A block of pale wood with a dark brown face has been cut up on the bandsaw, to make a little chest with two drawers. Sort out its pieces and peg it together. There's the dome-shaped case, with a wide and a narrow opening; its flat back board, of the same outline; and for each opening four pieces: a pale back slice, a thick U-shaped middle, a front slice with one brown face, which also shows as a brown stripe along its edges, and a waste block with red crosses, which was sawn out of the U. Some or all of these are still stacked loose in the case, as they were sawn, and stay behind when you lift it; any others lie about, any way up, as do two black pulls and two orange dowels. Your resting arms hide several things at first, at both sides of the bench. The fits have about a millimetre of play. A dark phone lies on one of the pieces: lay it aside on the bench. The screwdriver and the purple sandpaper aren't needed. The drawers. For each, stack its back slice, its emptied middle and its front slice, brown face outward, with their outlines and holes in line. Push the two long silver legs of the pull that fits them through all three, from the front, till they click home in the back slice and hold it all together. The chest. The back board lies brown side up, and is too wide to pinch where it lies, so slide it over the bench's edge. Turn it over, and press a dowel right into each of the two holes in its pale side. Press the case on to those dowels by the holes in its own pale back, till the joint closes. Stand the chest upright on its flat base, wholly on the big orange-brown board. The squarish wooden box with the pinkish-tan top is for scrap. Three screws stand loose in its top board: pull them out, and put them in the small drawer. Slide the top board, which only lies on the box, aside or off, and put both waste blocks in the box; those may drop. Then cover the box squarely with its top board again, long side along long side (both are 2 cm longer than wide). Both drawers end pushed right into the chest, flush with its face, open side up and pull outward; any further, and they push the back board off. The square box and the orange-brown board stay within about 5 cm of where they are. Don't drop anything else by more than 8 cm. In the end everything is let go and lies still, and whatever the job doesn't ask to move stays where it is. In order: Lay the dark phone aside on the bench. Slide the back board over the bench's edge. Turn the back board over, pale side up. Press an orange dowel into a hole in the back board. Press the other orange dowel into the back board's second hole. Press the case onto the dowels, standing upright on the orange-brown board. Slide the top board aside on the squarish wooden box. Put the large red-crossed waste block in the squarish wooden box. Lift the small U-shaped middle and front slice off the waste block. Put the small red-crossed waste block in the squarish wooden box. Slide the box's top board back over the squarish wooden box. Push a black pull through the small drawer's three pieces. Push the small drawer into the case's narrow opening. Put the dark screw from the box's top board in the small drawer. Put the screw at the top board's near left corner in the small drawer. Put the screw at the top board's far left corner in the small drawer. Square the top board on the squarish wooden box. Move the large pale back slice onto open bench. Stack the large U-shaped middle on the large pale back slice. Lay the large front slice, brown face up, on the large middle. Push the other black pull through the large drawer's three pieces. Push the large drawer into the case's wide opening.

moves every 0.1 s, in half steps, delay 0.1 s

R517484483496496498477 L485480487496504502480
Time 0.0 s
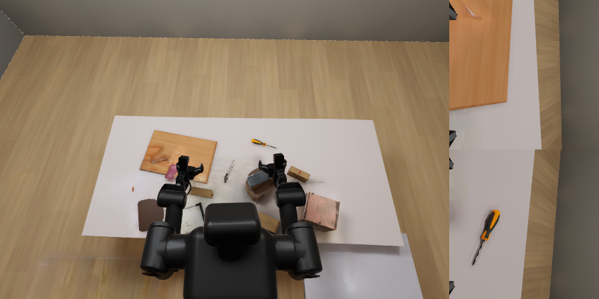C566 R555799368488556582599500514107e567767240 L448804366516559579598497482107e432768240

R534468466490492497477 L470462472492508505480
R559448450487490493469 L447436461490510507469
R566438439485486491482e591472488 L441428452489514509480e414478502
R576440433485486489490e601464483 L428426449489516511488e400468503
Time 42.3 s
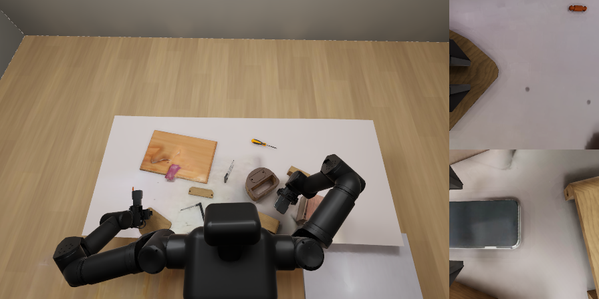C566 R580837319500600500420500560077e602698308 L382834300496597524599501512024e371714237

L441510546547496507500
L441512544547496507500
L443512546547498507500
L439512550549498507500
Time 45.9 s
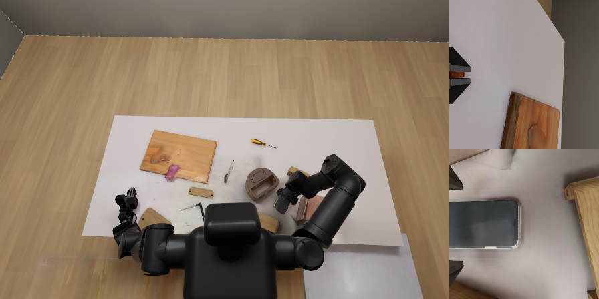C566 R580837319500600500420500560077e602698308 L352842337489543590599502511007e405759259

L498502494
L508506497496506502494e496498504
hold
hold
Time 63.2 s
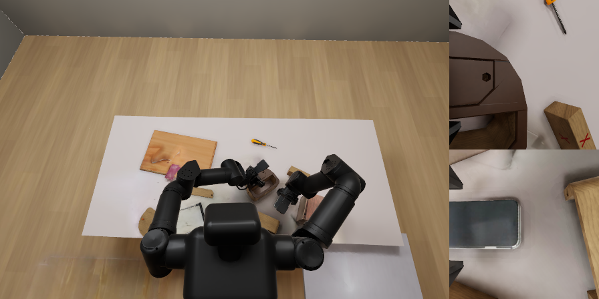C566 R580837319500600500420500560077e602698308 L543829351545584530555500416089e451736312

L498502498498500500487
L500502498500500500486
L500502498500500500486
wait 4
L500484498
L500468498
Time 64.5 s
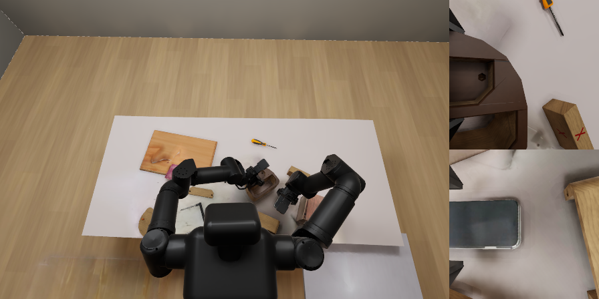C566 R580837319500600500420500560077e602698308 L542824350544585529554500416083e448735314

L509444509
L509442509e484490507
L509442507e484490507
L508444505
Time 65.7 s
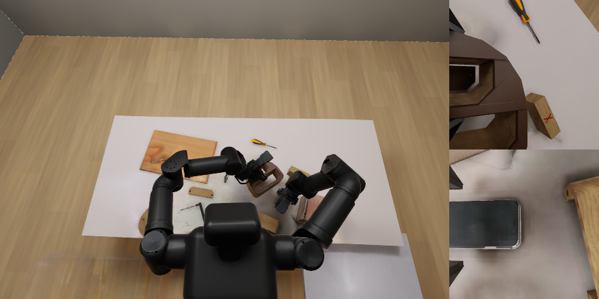C566 R580837319500600500420500560077e602698308 L542797350544585529556500417083e440726318

L411488488500474498490
L400486481500470496490
L396482479500470496490
L394482479502468496490
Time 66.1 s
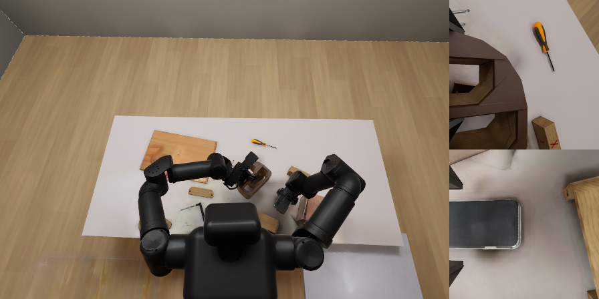C566 R580837319500600500420500560077e602698308 L522795348537585538571501429083e423730313

L396482479502468496490
L394484477500470496490e407488454
L394482479500468496490e411478452
L391484481502468500490
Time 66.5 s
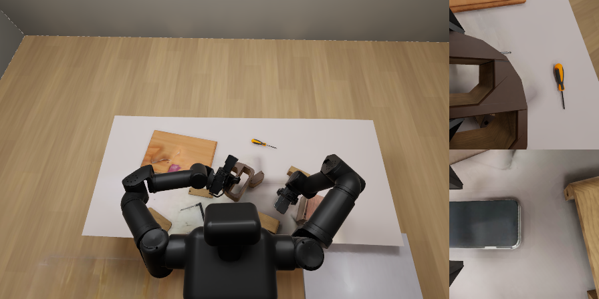C566 R580837319500600500420500560077e602698308 L499793344528585546586500448083e403730303

L392486479502470500490
L392488477502470498490
L392488477502466498490
L392490473502464498490
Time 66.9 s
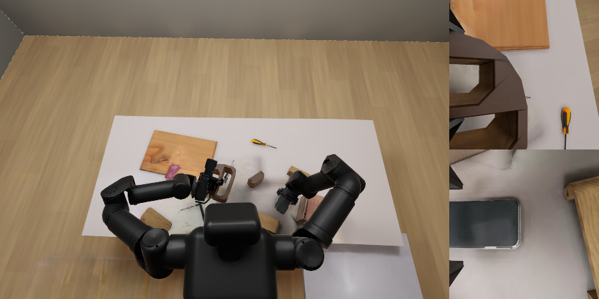C566 R580837319500600500420500560077e602698308 L475792339515585551595501470083e387725290

L396496467502464498490
L395500463502464500490e449456431
L399506455500464500490e458456435
L403508452500464500490
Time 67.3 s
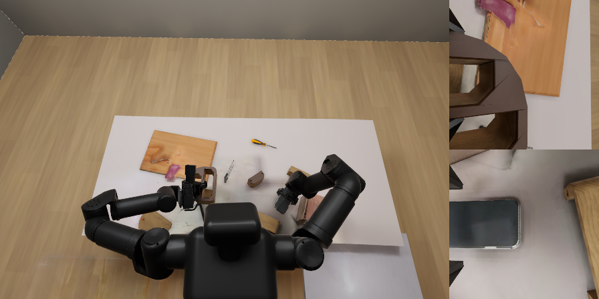C566 R580837319500600500420500560077e602698308 L455792333503584554600500494083e377720277

L408512450502462498490
L412518444502462498490
L418524437500462500490
L422526437498462500490
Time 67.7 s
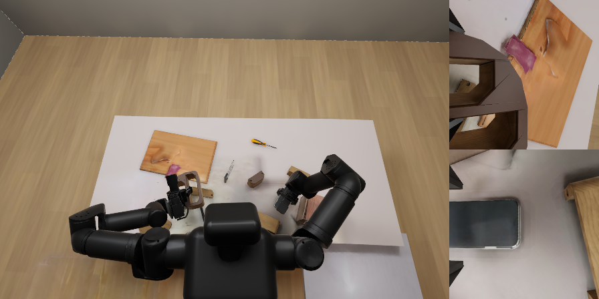C566 R580837319500600500420500560077e602698308 L435795324488584553598500522083e371713264

L427530435498464498490
L425532435500462500490
L425534433500462502490
L427534433500462500490
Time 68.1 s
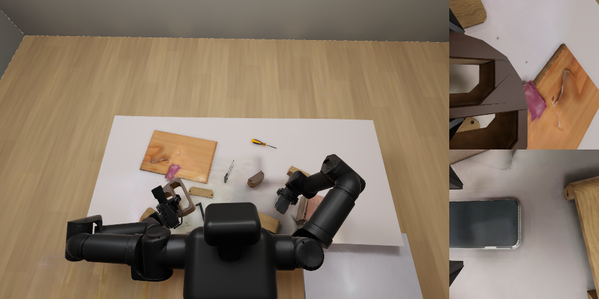C566 R580837319500600500420500560077e602698308 L417803309472584546586500552083e370711257

L427534433500462500490
L429532433500464500490
L434532436500466500490
L436532438500464500490
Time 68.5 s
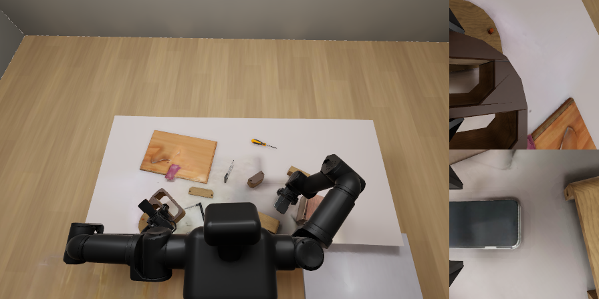C566 R580837319500600500420500560077e602698308 L401810295460584537568500573083e370713254

L457536461502476500490
L479540479502490500490
L494522496
L498504500
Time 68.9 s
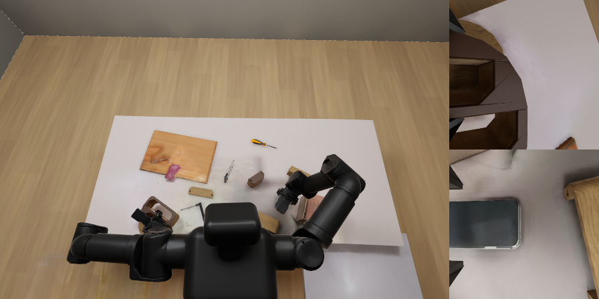C566 R580837319500600500420500560077e602698308 L394817288455584531557500582083e371716254

L500496506
L500496506
L500496506
L500496506
L500496506
L500496506
L500498504
hold
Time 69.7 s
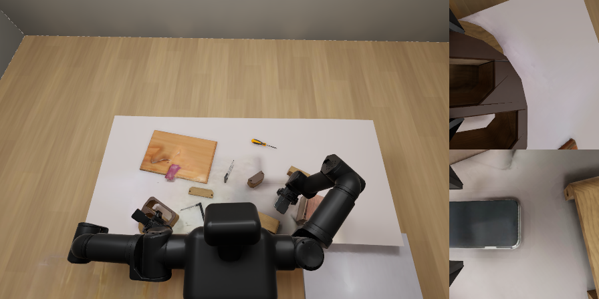C566 R580837319500600500420500560077e602698308 L393818288455584530556500583083e371716254

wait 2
L483500489
L466502476
L453506457496498502490
L455508457
L455508461498498504490
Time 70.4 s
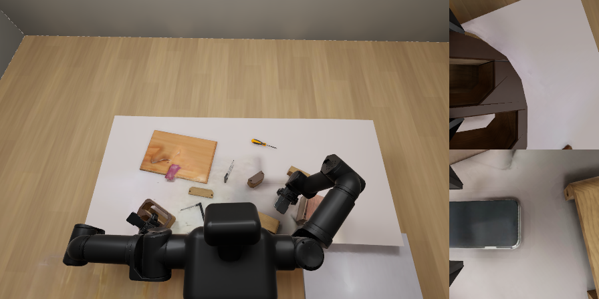C566 R580837319500600500420500560077e602698308 L388818284456584532556499583083e370713252

L455506463
L474504474
L487502485
L498502494
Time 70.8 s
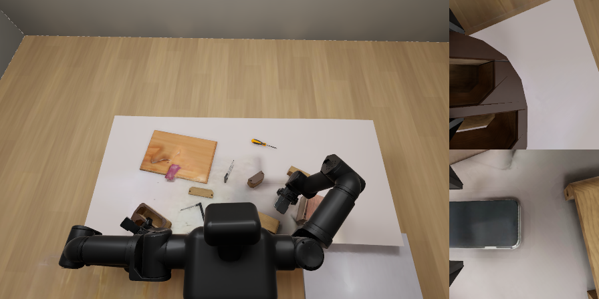C566 R580837319500600500420500560077e602698308 L381819279454583531556499583083e369711251

L498502494
L498502494
L498502494
L498502494
L498502496
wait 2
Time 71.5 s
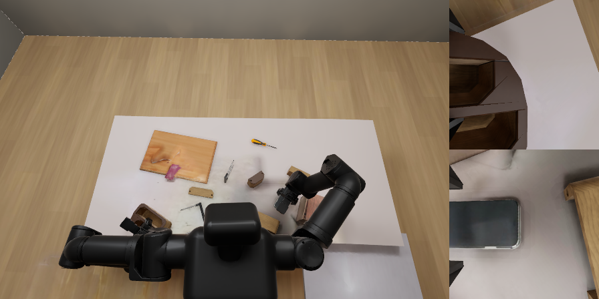C566 R580837319500600500420500560077e602698308 L381819279454583531556500583083e369711251

hold
L500506498
L500512498498500500490
L500516498
L500516500
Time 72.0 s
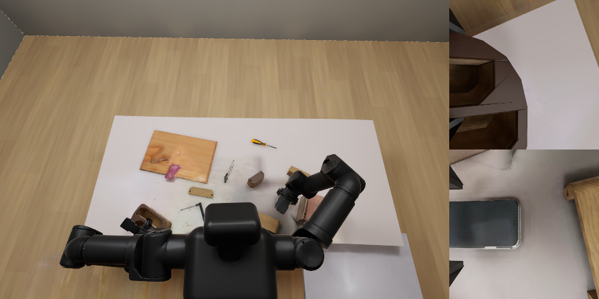C566 R580837319500600500420500560077e602698308 L381820278454584530556501583083e369711251

L502516502
L500516502
L500516502
L498514502
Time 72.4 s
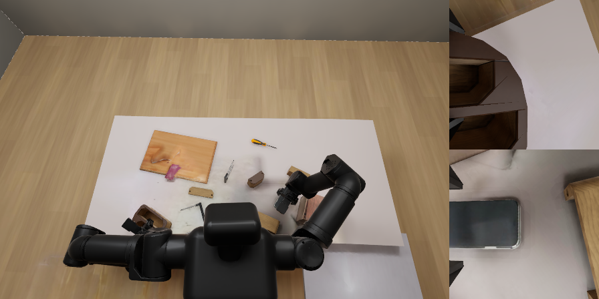C566 R580837319500600500420500560077e602698308 L381824278454584530556501583083e370715252

L500510502
L500506500
L500506498
L498506498
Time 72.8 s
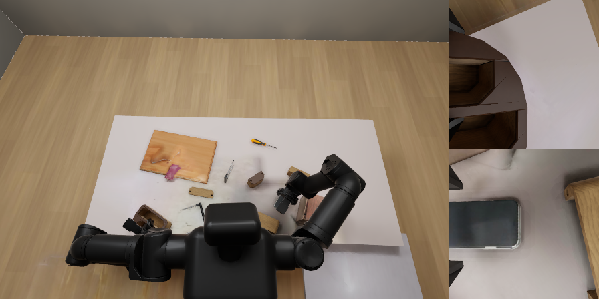C566 R580837319500600500420500560077e602698308 L381826278454583530556501583083e371716252

L500508498
L500508500
L500510500
L500500500
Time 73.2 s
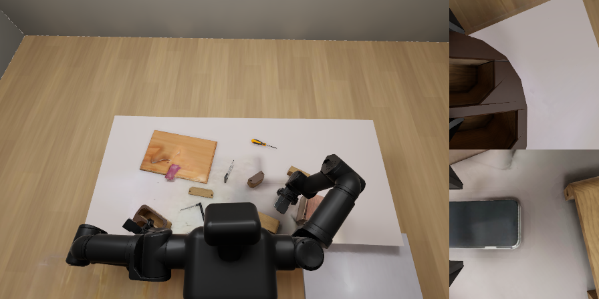C566 R580837319500600500420500560077e602698308 L381826278454583531556500583083e371717252

L500500500
hold
hold
hold
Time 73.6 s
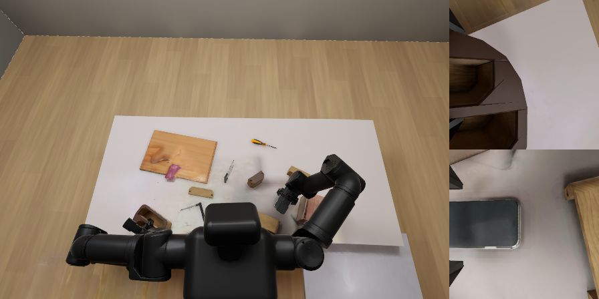C566 R580837319500600500420500560077e602698308 L381826279454583530556500583083e371716252

L500484500
L500466500
L500454502
L500454504
L503466522505508508490
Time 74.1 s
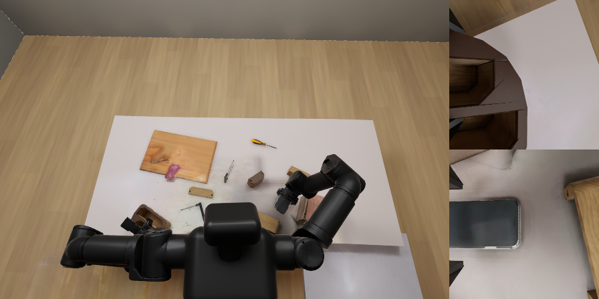C566 R580837319500600500420500560077e602698308 L381820278454584530556501583083e369712251

L505474542507516518490
L510478557510524523490
L508476564508526528490
L509476568510528527490
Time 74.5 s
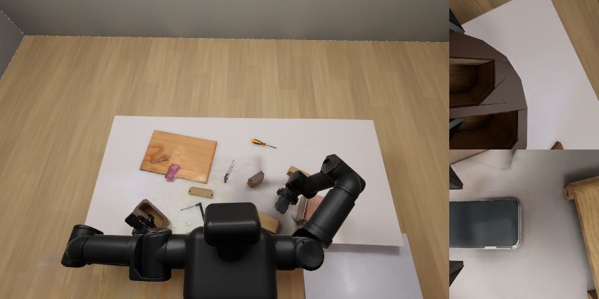C566 R580837319500600500420500560077e602698308 L382815284448577537564506577083e370712252

L509474572510528527490
L509472570510526527490
L507470572510526527490
L509472572510528527490
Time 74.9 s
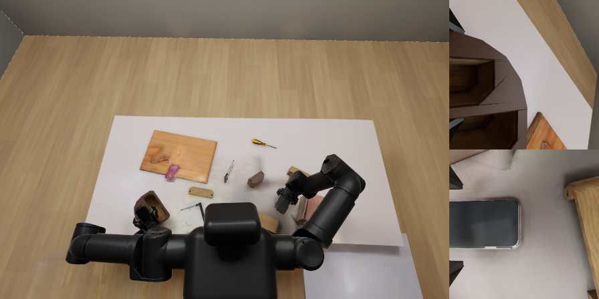C566 R580837319500600500420500560077e602698308 L384810296443564552576517563083e370715254

L509470570510528527490
L509470570510526527490
L509468570512526527490
L509468570512526529490
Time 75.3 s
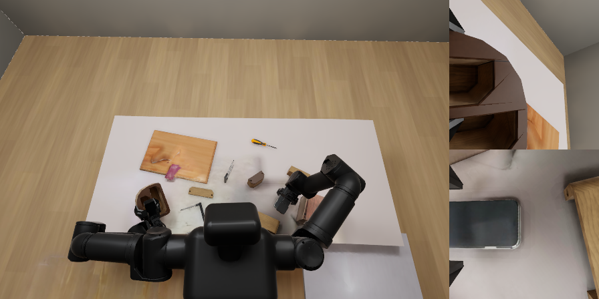C566 R580837319500600500420500560077e602698308 L386805311444548568583533545083e371716256

L509468570510526529490
L509466570510526527490
L509464572512526527490
L507464570512526529490
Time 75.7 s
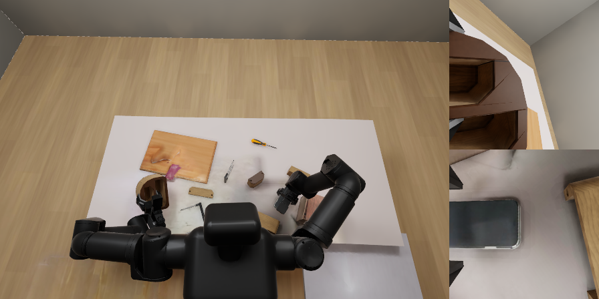C566 R580837319500600500420500560077e602698308 L389800323451533581583548530083e371716258

L507464570510526529490
L523456567510526527490
L534444564512526527490
L553458567514528527490
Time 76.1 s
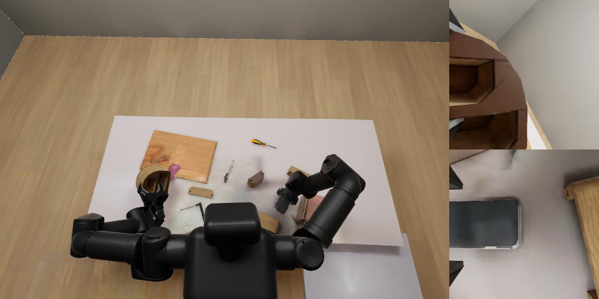C566 R580837319500600500420500560077e602698308 L393794335463521591575564516083e371715261

L563476570514528527490
L567488572512526527490
L565484574512526527490
L565482576512526527490
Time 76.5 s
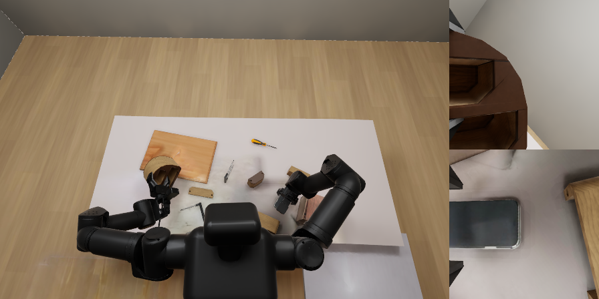C566 R580837319500600500420500560077e602698308 L406792347480510598563578505083e373719266

L565482574512526527490
L565482574514528527490e521514549
L565482572514528527490e523512551
L565482572512528527490
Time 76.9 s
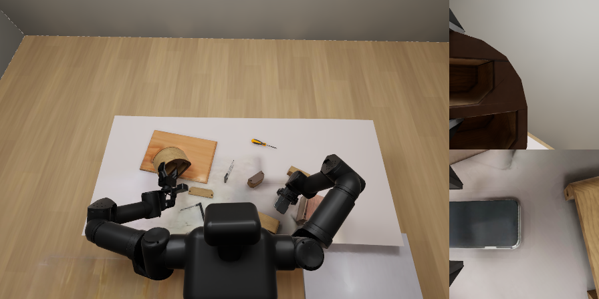C566 R580837319500600500420500560077e602698308 L419792361500503600546589498083e377723274

L565482572512526527490
L565482572514526527490
L567482570514528527490
L563494568512528527490
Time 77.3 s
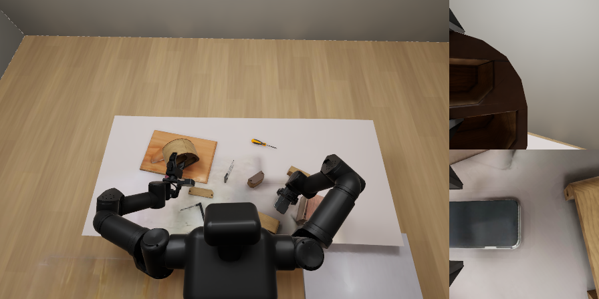C566 R580837319500600500420500560077e602698308 L433792373520500598526596495083e383726283

L559504566512526527490
L550534555512526527490
L543558545512526525490
L522562529507516516490
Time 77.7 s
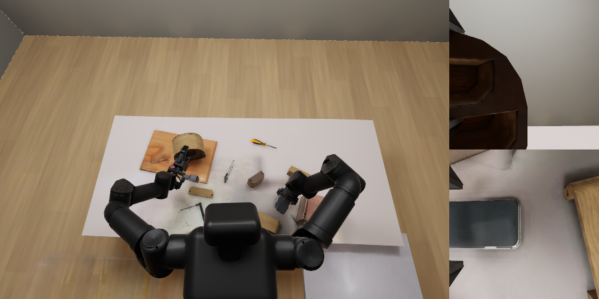C566 R580837319500600500420500560077e602698308 L444799384539501592506600497084e391730292

L507554514507506508490
L500526506506500502490
L502502504
L500488506
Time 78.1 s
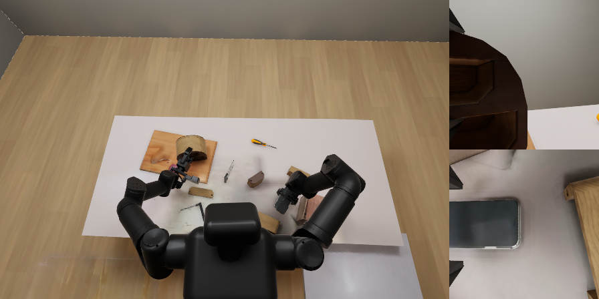C566 R580837319500600500420500560077e602698308 L446810386544502590500600498084e400736296

L501486508
L501486508
L503486508
L503486508
L500490506
L498492504
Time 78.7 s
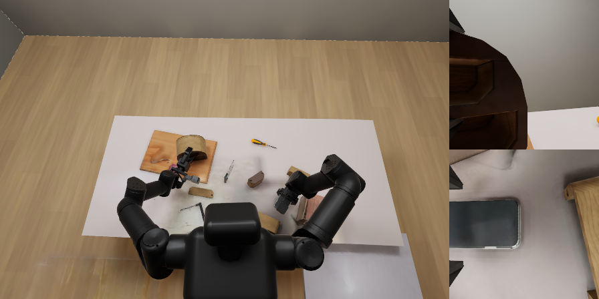C566 R580837319500600500420500560077e602698308 L446809386544500590501600499084e400736296

L498494504e501492508
L500494504
L504496502
hold
